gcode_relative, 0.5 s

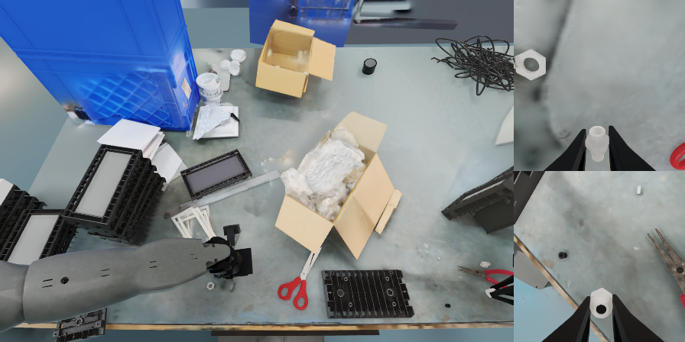R 259 -568 78, 9 51 -86, 64 -69 -34, 18. L 320 112 37, 9 -20 -97, 9 -97 21, 18. Base. Head 0 58. Camera 160 62 819, 53 1 -85, 2 -100 0

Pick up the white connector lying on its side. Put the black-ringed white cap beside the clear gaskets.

T1 G91 G1 X13.1 Y45.9 Z44.1 A17.1 B8.6 C2.4 S13.4
T2 G91 G1 X2.5 Y4.1 Z17.7 A-5.4 B-2.7 C0.9 S12.9
